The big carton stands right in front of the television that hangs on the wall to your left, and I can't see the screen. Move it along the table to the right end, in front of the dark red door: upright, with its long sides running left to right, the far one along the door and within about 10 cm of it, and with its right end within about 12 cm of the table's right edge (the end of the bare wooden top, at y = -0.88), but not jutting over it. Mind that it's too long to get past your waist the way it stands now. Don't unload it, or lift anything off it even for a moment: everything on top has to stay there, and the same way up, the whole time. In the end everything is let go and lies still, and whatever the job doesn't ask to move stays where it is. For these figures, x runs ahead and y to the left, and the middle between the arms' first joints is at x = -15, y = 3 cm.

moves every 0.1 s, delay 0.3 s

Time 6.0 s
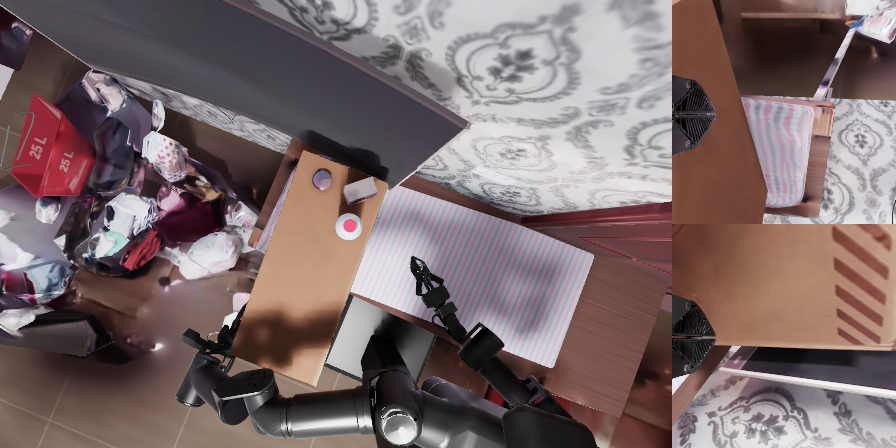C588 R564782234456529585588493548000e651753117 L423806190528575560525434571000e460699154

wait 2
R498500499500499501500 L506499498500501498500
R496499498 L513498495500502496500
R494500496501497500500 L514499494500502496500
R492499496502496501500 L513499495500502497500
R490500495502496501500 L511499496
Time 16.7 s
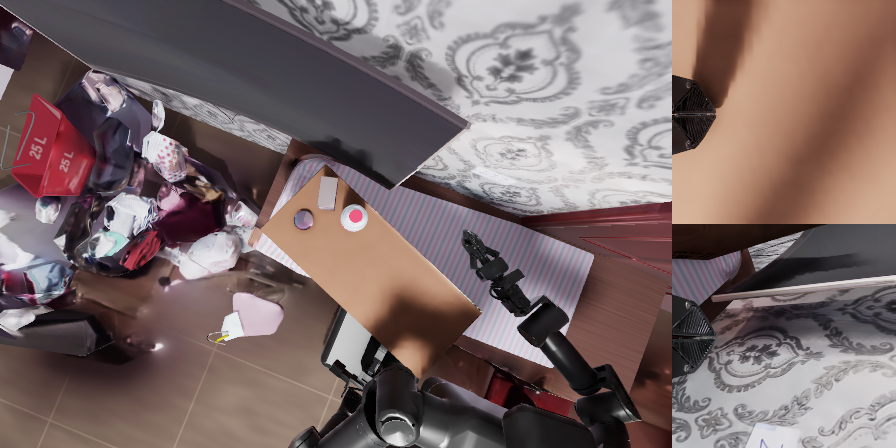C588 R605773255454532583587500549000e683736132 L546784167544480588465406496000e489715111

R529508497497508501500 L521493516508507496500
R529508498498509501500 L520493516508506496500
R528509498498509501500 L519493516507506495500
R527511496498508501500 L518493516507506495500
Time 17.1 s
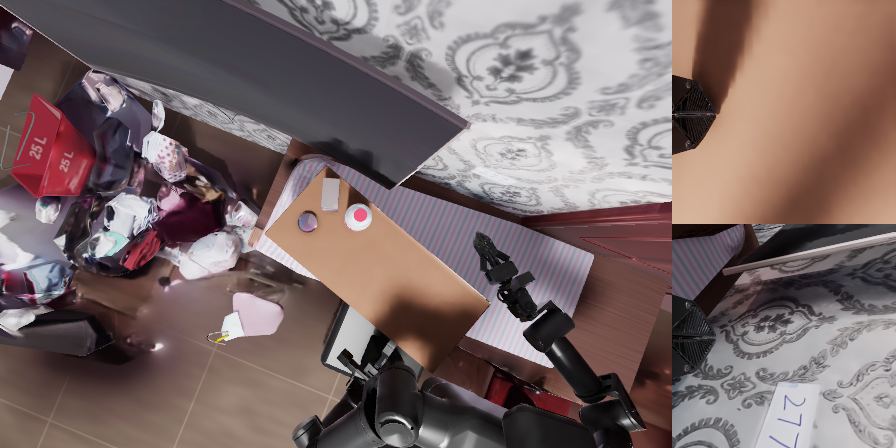C588 R616777254463535586592502538000e685735127 L554782170550471582459409492000e490721115

R527510496498509501500 L518493517507506496500
R527512496497509501500 L518493517507505496500
R526512496498509501500 L517493517506504496500
R528511496498510501500e496505486 L517493517506504496500
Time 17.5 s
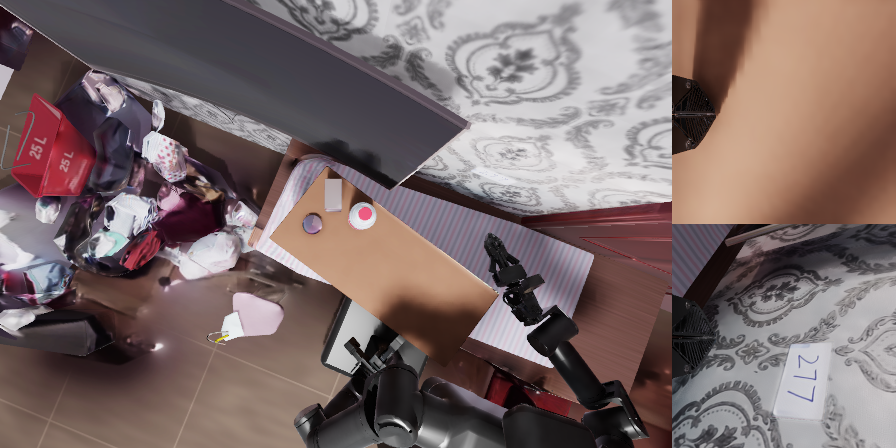C588 R626779253472536589596504528000e686735123 L560781173554463575454412490000e491726119

R527513493497510502500e496505485 L517493518505504496500
R525513492498509502500 L517493518505504496500
R524512491498509501500 L516493518505503496500
R526513490497510501500 L516493519504503496500
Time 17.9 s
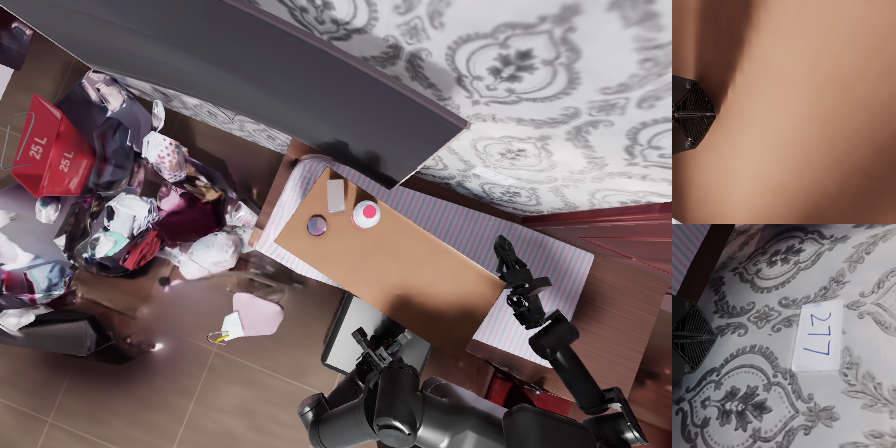C588 R638784251485538591599507513000e686735118 L568779178558456568449415488000e492731124

R525512490498509501500 L516493519504502496500
R525511489498509501500 L515492520504502497500
R526513487497509501500 L515492520503501497500
R525512486498509501500 L515492521503501497500
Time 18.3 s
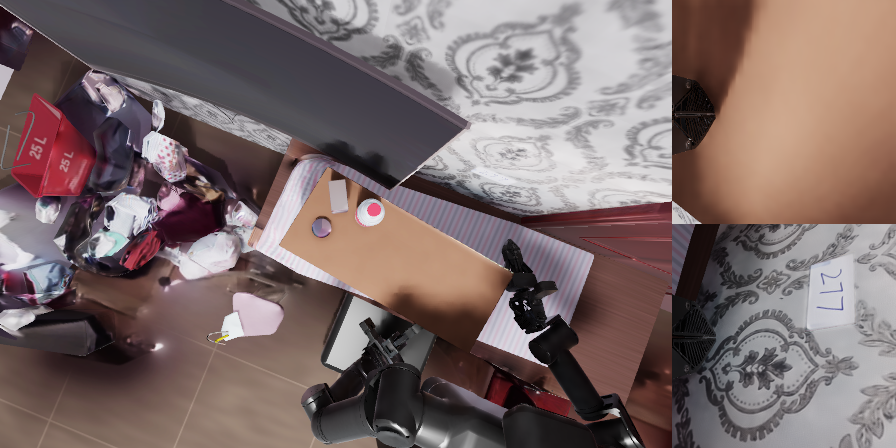C588 R648788248496540591600509500000e685736114 L574778182560451563444418489000e494735128

R524511485498509501500 L515492521503501496500
R524513484498509501500 L515491522502501496500
R525511483498509501500 L515492522502500497500
R525512481497510501500 L514491522502500498500
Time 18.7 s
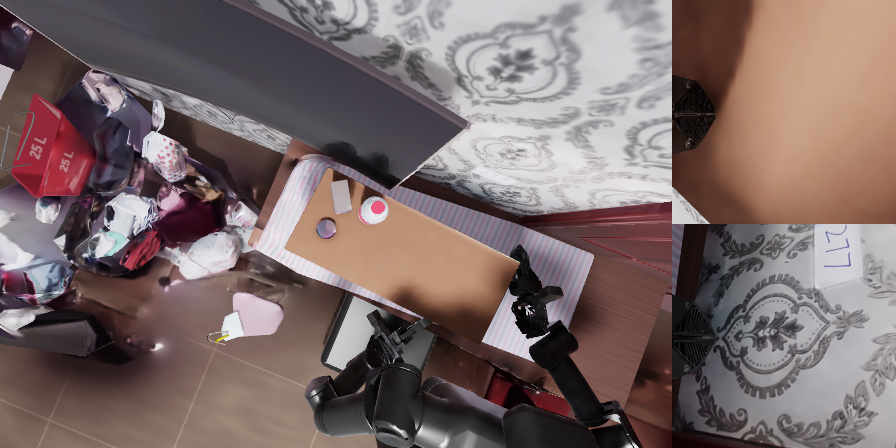C588 R657792243507543590599510487000e685736110 L580776187561448560441420489000e496739131

R524511481497509501500e496501484 L512491521501500497500
R521510481498508502500e495501484 L510491520501500497500
R522510478498509501500 L508492518
R522510477498509501500 L506493517
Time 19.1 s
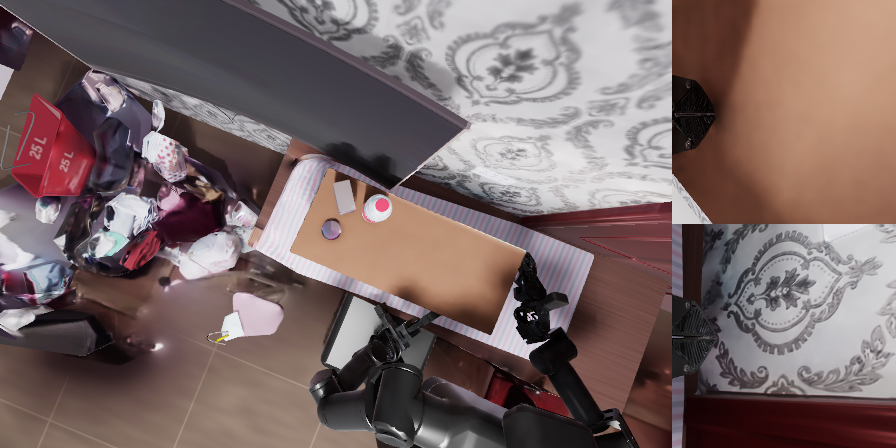C588 R666795237518545587596511475000e685735105 L586775192562446558440421491000e498741134

R522510477498508501500 L503493514501499498500
R522510476498508501500 L502493512e498503509
R522509475497508501500 L492499508499499500500
R521509474497508500500 L483505504498499501500
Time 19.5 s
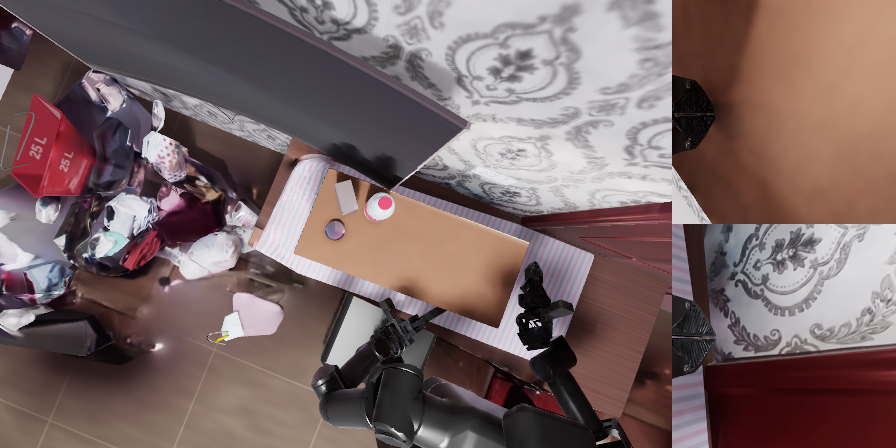C588 R676799227528548583592512462000e684734099 L590774196562446557438422492000e499743136

R521507474498508500500 L466509505496498502500
R520509472498508501500 L455512507495497503500
R521508471497507500540 L446513505495498504540
R520508471497507500540 L442514502494498504540
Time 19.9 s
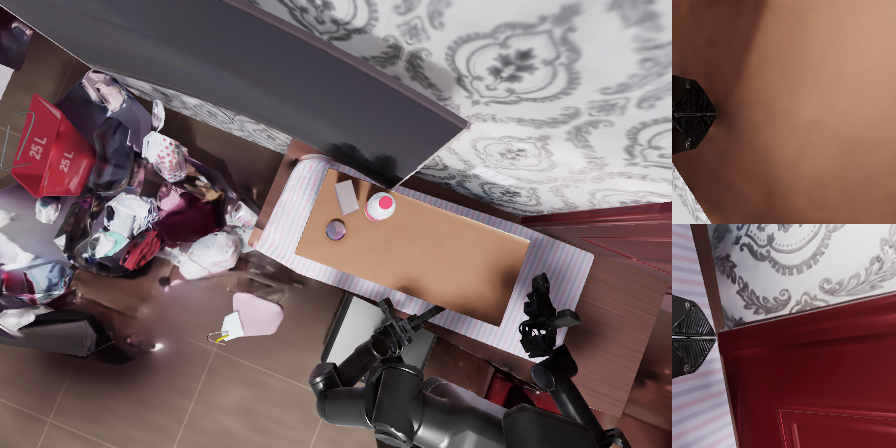C588 R685802218537551578586512451000e685732094 L586775197562448559438422495000e496742138

R520507471497507500540e499493484 L436515504493498506540
R519507470497507500540 L435515505492498507540
R520507468497507500540 L433514507491498507540e473474503
R519507468497506500540 L433513508491499507540e475474504
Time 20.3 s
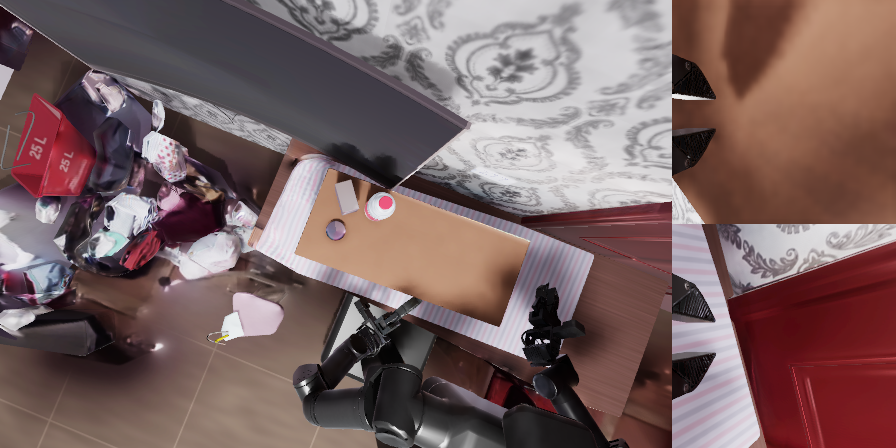C588 R693805206545553572581510442031e685729089 L565780200561455565442419499031e486735140

R519506467497506500540 L431512511490498508540
R518506467497506500528 L432511513490498509528
R518505467497506500516 L434510513490498509516
R517505467497506499506 L434510514490498509506
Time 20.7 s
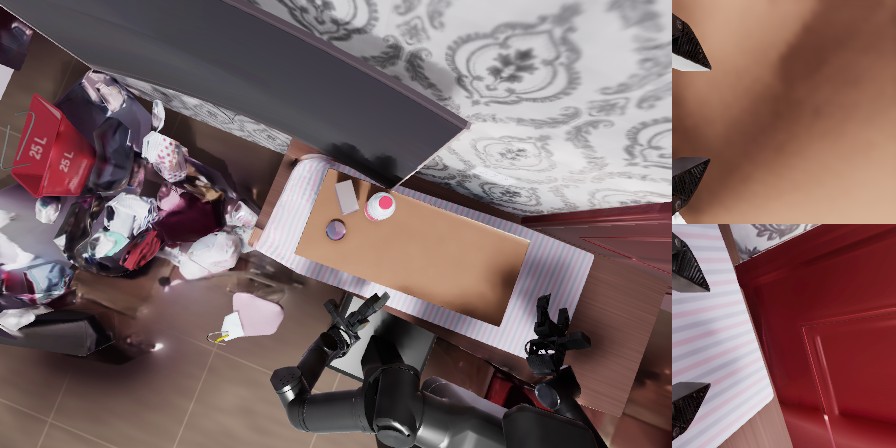C588 R699807196551555566575509435075e685725084 L542785204563468571448415507075e476726141

R517504466496505499500 L434509517489498510500
R517505466496505500500 L435508519489498510500
R517503466496504500500 L435506520490498511500e488481516
R516503466496504499500 L435506522490498512500e491484515
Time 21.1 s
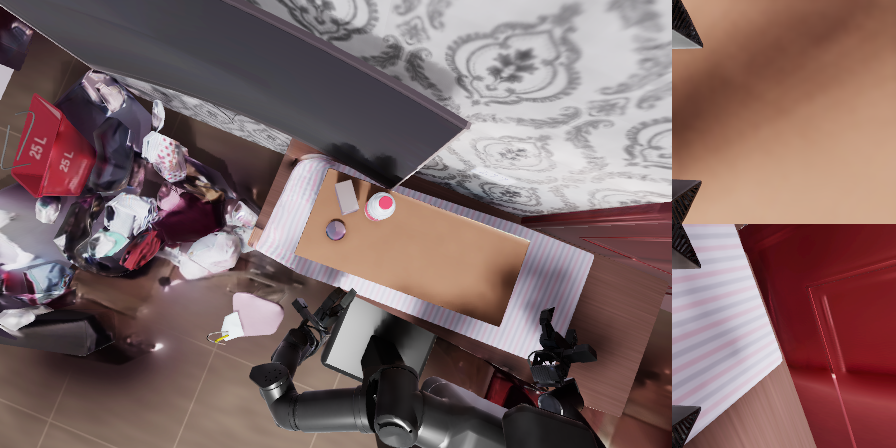C588 R707809181557558558569506428104e687720079 L512789212562488578459411519103e467715149

R515502466496504499500e503486491 L435503525490497512500
R515503466496504500500 L437502526490498513500
R515502467496504500500 L442501528491499513500
R514501468496503500500 L445499531491499513500
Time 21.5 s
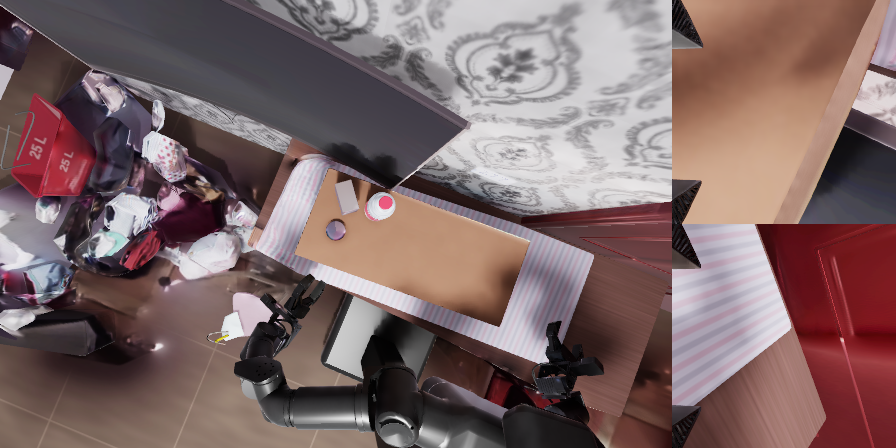C588 R713810168561560552564502423104e690713077 L486792221559509580471409531103e462708156

R513501468496503500500 L455497537492500512500
R513501469496503499500 L463496540492501512500
R512501470496503500500 L476495544493502511500
R513500470496503500500 L486495546494504510500e502496524
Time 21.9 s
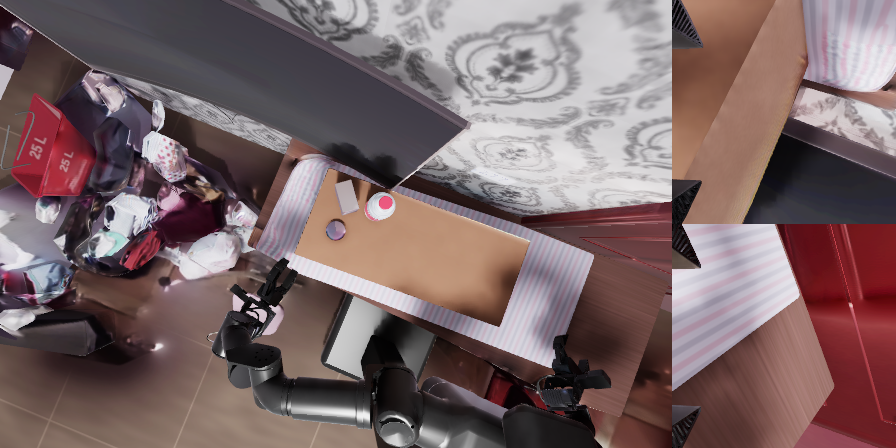C588 R719810155563563545559498419104e692707075 L463793233553530579486411543103e460703167

R512499472496502500500 L498496548494505508500e503498523
R511500473496501500500 L504493553495505507500
R511499475497501500500 L514493552495506506500
R511499475497502500500 L519493551496506506500
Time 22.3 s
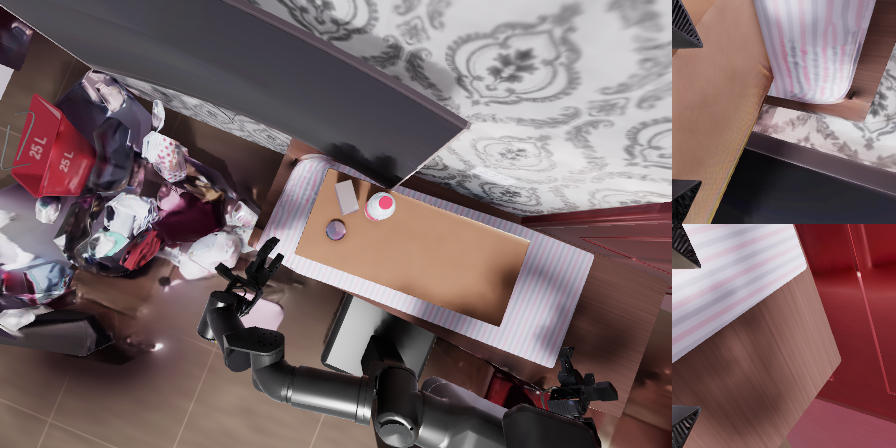C588 R724810143565565538555494417104e695701075 L455793249550548572502416554103e461700177

R509499477496501500500 L525494547496506505500
R508499479497501500500 L529493545497506504500e504502512
R507500482497501500500 L530492540498505503500e504505507
R506500483 L529488540501503501500
